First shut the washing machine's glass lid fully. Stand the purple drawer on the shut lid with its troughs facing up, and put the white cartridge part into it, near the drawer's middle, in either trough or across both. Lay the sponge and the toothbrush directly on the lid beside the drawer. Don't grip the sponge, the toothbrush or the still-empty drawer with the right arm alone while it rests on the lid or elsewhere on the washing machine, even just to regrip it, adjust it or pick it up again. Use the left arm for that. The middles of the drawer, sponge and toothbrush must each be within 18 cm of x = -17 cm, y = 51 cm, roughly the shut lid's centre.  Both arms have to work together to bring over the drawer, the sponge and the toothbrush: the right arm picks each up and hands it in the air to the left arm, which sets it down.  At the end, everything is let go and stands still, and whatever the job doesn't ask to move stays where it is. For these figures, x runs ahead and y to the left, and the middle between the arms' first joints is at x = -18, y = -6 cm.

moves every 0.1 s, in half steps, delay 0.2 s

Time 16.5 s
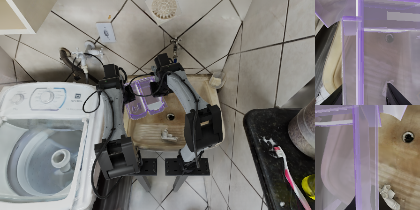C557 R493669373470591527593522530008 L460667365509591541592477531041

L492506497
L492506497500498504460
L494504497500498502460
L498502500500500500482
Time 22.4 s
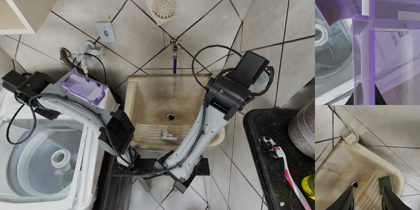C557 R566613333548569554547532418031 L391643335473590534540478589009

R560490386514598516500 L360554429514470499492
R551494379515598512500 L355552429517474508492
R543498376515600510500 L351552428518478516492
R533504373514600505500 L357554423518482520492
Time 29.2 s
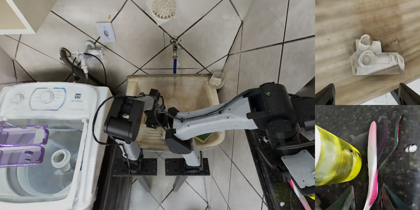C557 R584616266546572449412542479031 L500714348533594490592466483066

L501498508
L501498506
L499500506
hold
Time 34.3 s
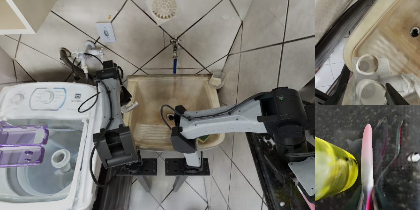C557 R586618262542575448409537480012 L446663356493598517570493571038

L351402461518402520490
R502504498 L352402449520402520490
R500504500 L358404431520402522490
R500504500 L365408420518402522490
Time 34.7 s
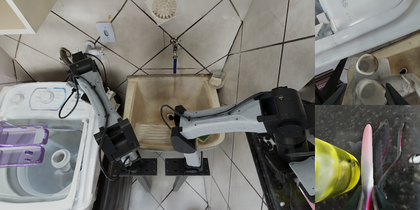C557 R586618262542574448409537480012 L423649353478596520527487595038

R500504500 L374422417518402518490
R500504500 L376434419519400514490
R500504500 L381460427519400508490
R500504500 L384476438522400504490
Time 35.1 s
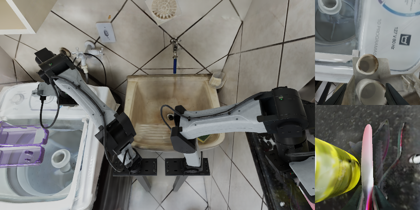C557 R586618262542574448409537480012 L402637342464592515479476595038

R502504502 L385500448524400498490
R502504502 L382512454526398497490
R500504500 L382524452528398497490
L385530450528398497490
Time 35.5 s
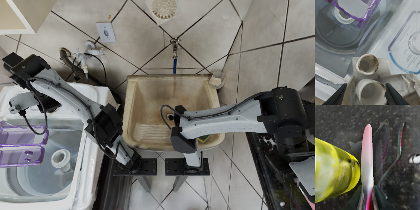C557 R586618262542574448409537480012 L383638334462592507436469570038

L389532442530398499490
L390532440530400501490
L407530442526412503490
L421526448522422504490
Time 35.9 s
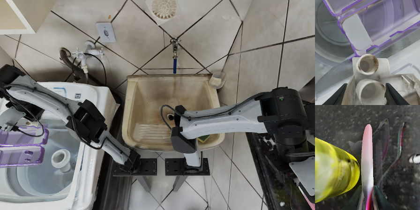C557 R586618262542574448409537480012 L365647326467594500409468526038

L446516458516442506490
L459504468511456507490
L474494477505472509490
L482488484503482508490
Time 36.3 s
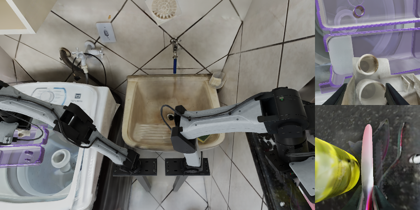C557 R586618262542574448409537480012 L356654320469595498405469493038

L485486486499490508490
L487486487499492508490
L487486487497494508490
L488488485497496506490
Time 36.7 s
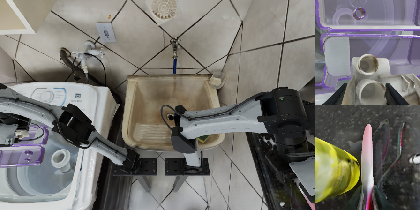C557 R586618262542574448409537480012 L356653319468595499406469487038

L489490485497496506490
L493494487
L497500492
L500500496
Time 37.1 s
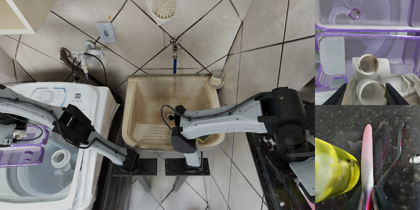C557 R586618262542574448409537480012 L354652318466594498407466485038

hold
hold
hold
hold
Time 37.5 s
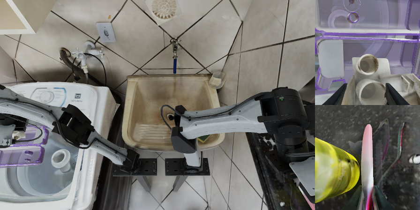C557 R586618262542575448409537480012 L354652317466594497407466485038

hold
R501500514504496496490 L498504500
R499500526509492493490 L496508500500498498490
R494502560522480486490 L492520499500496498490
R489498589532472479490 L488528499502494498490
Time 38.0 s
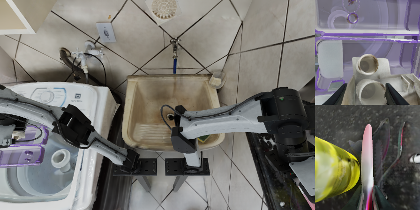C557 R587619263542575449409537479012 L354652317465594497407465485038

R481492629543454472490 L484540500502492498490
R476488654549442471490 L484540500502492500490
R470488672546428479490 L484536502502494502490
R470486678540418484490 L486530503
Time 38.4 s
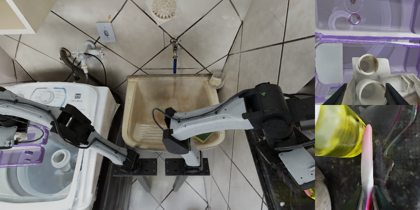C557 R584618279558576472419550468012 L353658318468595496407468482038

R466486673527410491490 L488520503503498506490
R459486663517406494490 L492512503503498508490
R446486651509404493490 L494500503503498508490
R435482642503402490490 L498488504503500508490
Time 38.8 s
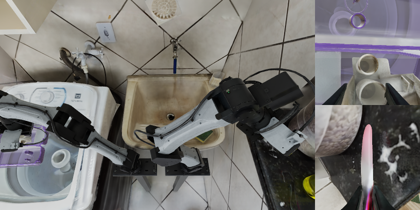C557 R578616307567573516446562443012 L351666318470595495407470481038

R422480637503402486490 L498488504503500506517
R416480630504402484490 L500488504503500506517
R414488632508402483490 L500488502504500504516
R416496636512404483490 L504486502
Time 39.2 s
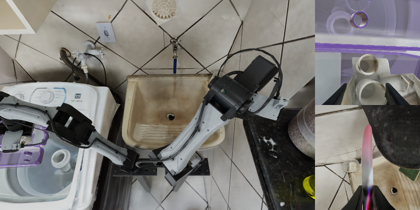C557 R565615329550572548485562423012 L350667318468595495407468480053

R411510646518402484490 L506476503
R406514655524400482490 L508470503
R392520652530398483490 L512454505502502502500
R378518648536396484490 L516438506502504504500
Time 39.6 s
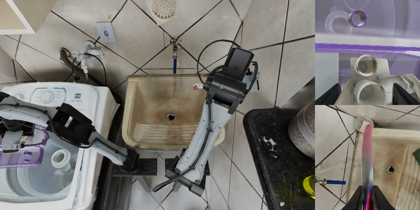C557 R551621350521571567527562426012 L350667318468595495408467480054

R360520630542394484490 L529430513500516500500
R345522615546394485490 L546438523497526494500
R330520585552394487490 L564448539493548489500
R323516564555396492490 L579460550489566485500
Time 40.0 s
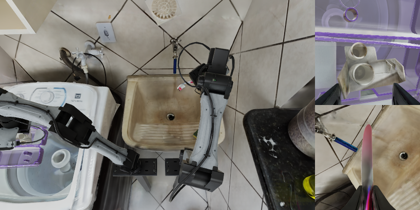C557 R531634369485566574561565455012 L351656318464593496408464483054

R319518536557396494490 L595474558488584483500
R318520511559398498490 L602472563487598487500
R325520484558400502490 L608476561487606489500
R331520465560402504490 L610482560489610489500
